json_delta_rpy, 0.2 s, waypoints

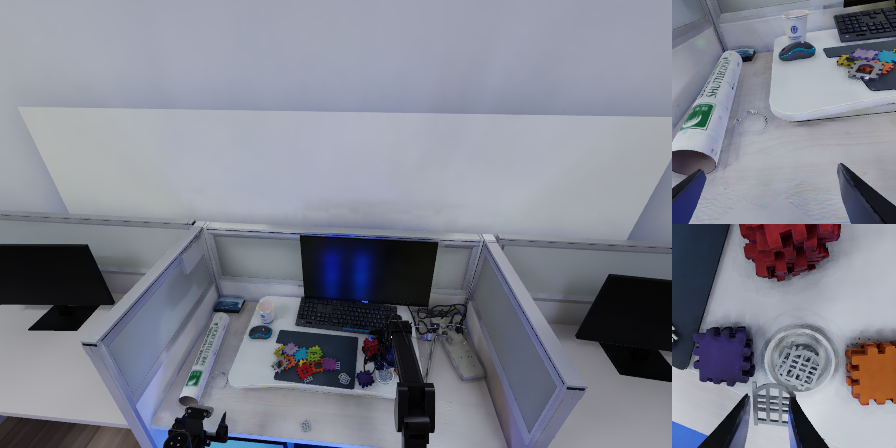R 451 -232 123, 14 19 -97, 38 -92 -12, 27. L 240 303 118, 96 3 -27, 1 -100 -7, 87. Camera -268 -144 1121, 86 9 -50, 10 -99 0

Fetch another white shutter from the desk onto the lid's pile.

{"right": {"position": {"x": 8.3, "y": -16.8, "z": 1.3}, "rotation": {"roll": 0.2, "pitch": 0.5, "yaw": 1.7}, "grip": 0.23}, "left": {"position": {"x": 0.0, "y": 0.0, "z": 0.2}}}
